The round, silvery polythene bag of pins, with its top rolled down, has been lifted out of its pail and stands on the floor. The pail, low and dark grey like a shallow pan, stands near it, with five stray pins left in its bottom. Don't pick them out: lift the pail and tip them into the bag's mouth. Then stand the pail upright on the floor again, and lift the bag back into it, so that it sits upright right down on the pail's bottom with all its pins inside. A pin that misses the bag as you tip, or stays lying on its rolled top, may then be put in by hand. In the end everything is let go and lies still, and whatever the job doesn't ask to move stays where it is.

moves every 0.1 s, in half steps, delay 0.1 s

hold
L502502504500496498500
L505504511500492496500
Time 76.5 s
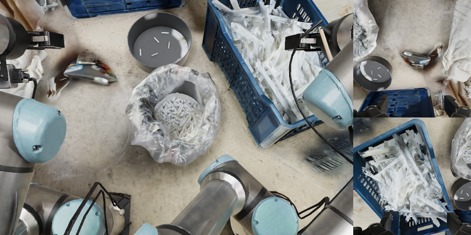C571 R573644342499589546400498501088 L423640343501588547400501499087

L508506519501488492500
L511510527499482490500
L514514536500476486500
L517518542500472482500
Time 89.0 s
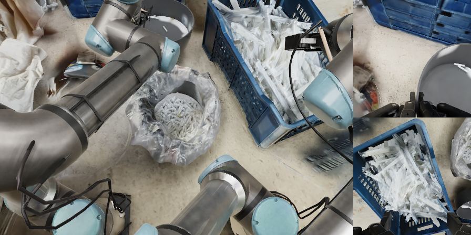C571 R573644342499589546400498501088 L458708399485595528590501544006

L508472479494486501494
L517446458488470501494
L528420425480458500494
L537402399476450499494
L544396378472448497494
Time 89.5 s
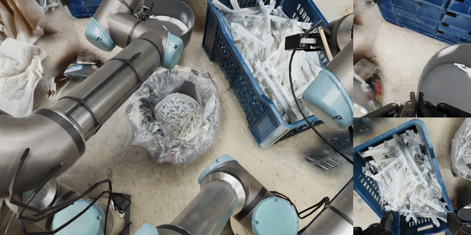C571 R573644342499589546400498501088 L460702393482596520583504555006

L545394362470450497494
L536418389476462495494
L537418383474466495494
L538418377475470493494
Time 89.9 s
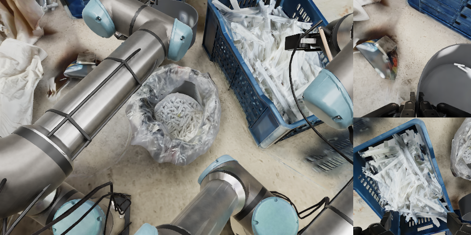C571 R573644342499589546400498501088 L465690379481598506572510569006

L541410366471470491494
L544402354469472491494
L535424385475478491494
L537420381473480491494
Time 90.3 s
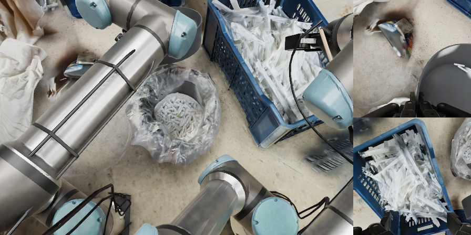C571 R573644342499589546400498501088 L469680363485599492563516576006

L538418377471480489494
L543412366467480486494
L546406358464480482494
L546404358458480479494
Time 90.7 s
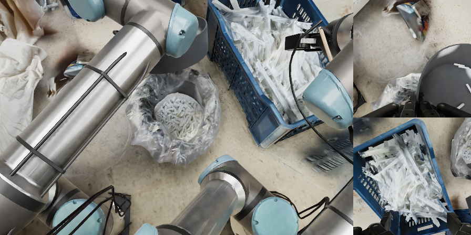C571 R573644342499589546400498501088 L474670349491597479558522578006

L546406360454482477494
L545410368451482472494
L542416376449482470494
L539422388447482468494
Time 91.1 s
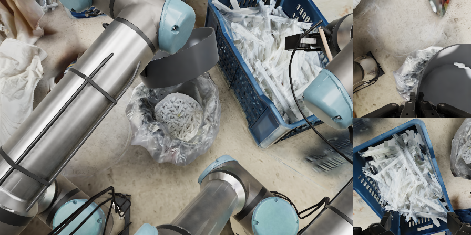C571 R573644342499589546400498501088 L479659332503592461555532578006

L536428395445482466494
L532434409445482466494
L529440419446484464494
L526450430448484464494
